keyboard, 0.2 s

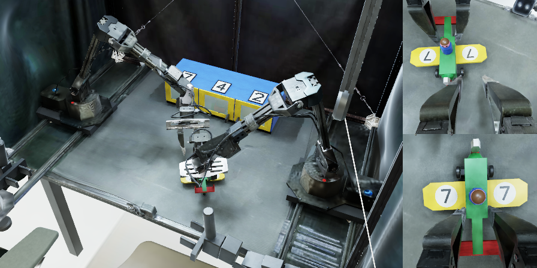R 9 1036 900, -1 91 42, 100 -3 9, 28. L -39 1004 992, 4 63 -78, -100 -1 -6, 25. Camera 1076, 0 68 73, 100 0 0

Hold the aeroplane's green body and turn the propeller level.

R> a2 f5 w1 x28
